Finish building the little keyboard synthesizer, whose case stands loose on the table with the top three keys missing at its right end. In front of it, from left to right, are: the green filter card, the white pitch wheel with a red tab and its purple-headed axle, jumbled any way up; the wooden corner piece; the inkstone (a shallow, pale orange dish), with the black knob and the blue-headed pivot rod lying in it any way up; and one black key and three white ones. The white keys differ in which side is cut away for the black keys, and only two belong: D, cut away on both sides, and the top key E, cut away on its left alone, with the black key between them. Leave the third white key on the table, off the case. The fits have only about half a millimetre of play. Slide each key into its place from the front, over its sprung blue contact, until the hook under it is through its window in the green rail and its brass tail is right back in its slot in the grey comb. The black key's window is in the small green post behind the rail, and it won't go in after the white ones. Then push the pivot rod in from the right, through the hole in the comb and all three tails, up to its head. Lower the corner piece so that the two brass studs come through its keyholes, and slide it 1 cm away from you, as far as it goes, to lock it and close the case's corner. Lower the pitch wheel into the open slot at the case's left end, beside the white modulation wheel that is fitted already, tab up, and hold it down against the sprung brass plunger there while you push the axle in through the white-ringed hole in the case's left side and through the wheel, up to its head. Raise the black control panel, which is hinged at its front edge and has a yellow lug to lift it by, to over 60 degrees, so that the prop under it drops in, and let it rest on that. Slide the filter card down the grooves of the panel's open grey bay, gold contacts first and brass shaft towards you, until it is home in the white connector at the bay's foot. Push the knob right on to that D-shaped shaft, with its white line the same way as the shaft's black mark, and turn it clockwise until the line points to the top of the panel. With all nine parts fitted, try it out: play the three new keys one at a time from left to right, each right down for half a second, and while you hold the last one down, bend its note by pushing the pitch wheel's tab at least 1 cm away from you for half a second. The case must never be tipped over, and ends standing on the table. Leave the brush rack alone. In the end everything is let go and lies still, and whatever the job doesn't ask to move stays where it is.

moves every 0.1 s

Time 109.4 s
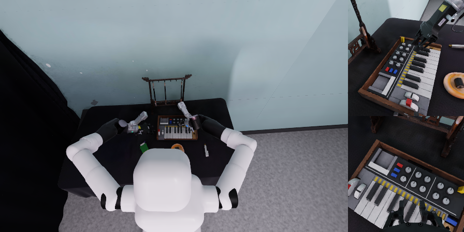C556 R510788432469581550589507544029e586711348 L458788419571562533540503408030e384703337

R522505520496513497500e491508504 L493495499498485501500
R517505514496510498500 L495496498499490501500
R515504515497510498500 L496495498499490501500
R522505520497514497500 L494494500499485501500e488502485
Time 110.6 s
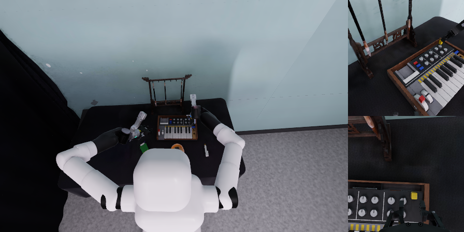C556 R532795450498588547600501502029e573715354 L452784418546565560579501438030e375703327

R505504505499504499500 L498498499500495499500
R502502502 L496497499500491499500
L494497499501487499500
L497497498501490499500
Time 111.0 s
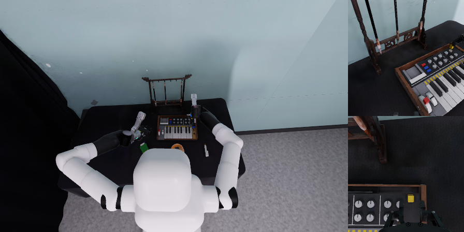C556 R533795450500588547600500499029e572716354 L450783417538564567587501450030e375704326

L496497497500489499500
L494496498500486499500
L498497498500489499500
L501499499500496500500
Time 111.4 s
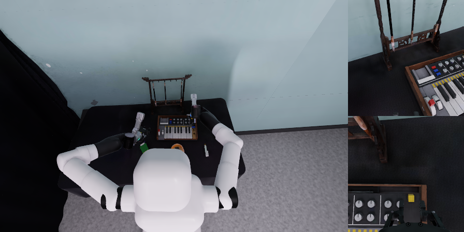C556 R533795450500588547600500499029e571716354 L448782417527564572594500465030e375705326

L502499500
hold
hold
R500507505
R500514509
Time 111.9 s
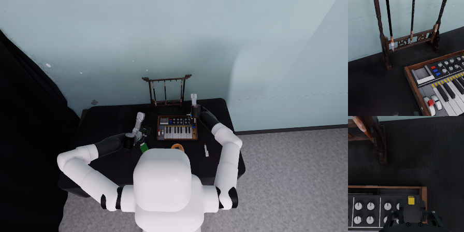C556 R533797452500588547600501499029e570716355 L448782417527564572594500465030e375705326

R500517507
R500515506
R500509503500500500494
R500503501501500500494
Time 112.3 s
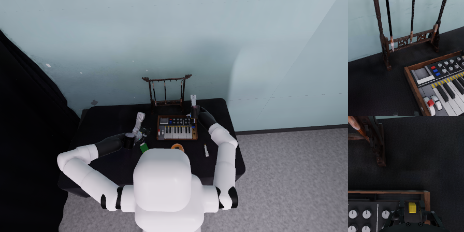C556 R533801454500588547600501499026e565718355 L448782417527564572594500465030e375705326

R500501501501499500487
R501501500500499499487
R501500500500500499488
R500500500500500500491
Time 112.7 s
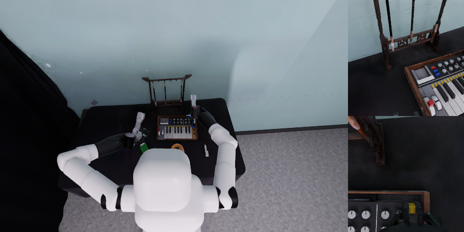C556 R533802454500588547600500500012e565718355 L448782417527564572594500465030e375705326

R500500500500500500493
R500499500500500500495
R500500500500500500495
R500495499507500500504
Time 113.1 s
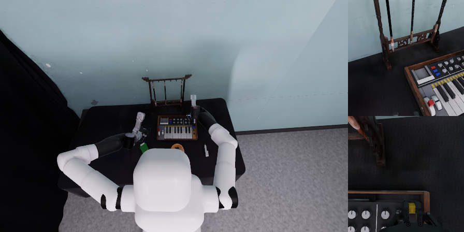C556 R533801454500587549600500499012e567719355 L448782417527564572594500465030e375705326

R500490498515500500500
R500488495517500501500
R500488494517500501500
R500489493517500500500
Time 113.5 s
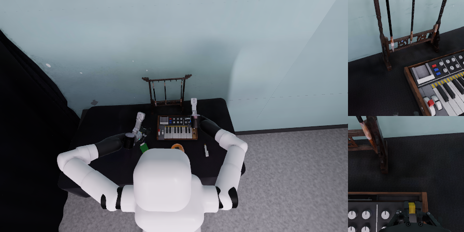C556 R533797453501573569600500499012e579720350 L448782417527564572594500465030e375705326

R500489493517500500500
R500490492517500501500
R500491492517500501500e515514486
R501491491517500500500e512515487
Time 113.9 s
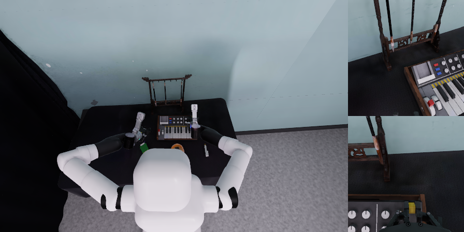C556 R533793450501553585600500499012e585725345 L448782417527564572594500465030e375705326

R501492490517500501500
R500493490517500501500
R501494490517500500500
R501495490515500500500
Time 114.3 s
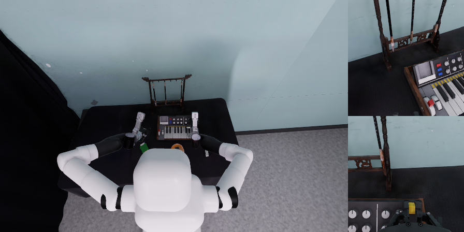C556 R533789446500530596600500500012e587730341 L448782417527564572594500465030e375705326

R501496491512501501500
R501497493511501501500
R500498494510500500500
R500498494510500500500
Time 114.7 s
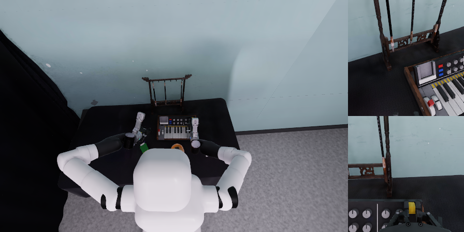C556 R533788443500514599600500500012e586734339 L448782417527564572594500465030e375705326

R501498493511501500500
R500499495508501500500
hold
hold
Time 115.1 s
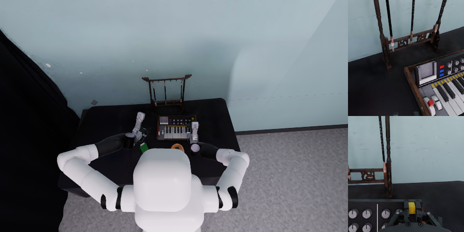C556 R533787441501505600600500499012e584737339 L448782417527564572594500465030e375705326

hold
hold
R500502504494500500490
R500503507489500500490
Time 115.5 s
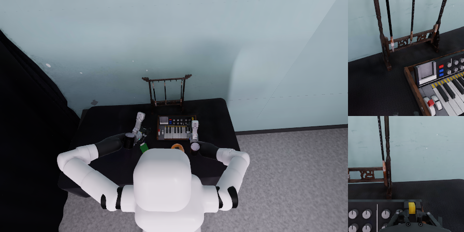C556 R533788442501510599600500499012e584735339 L448782417527564572594500465030e375705326

R500503507488499500490
R500503507488499500490
R500502504492500500516
R500500500498500500516
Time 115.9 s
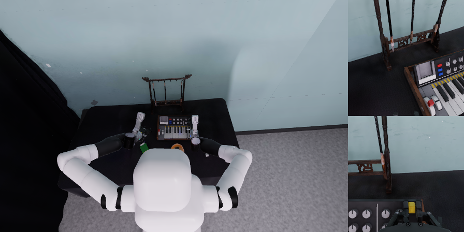C556 R533789445501523597600501499019e586732340 L448782417527564572594500465030e375705326

R500499500500500500514
hold
hold
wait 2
R501498495
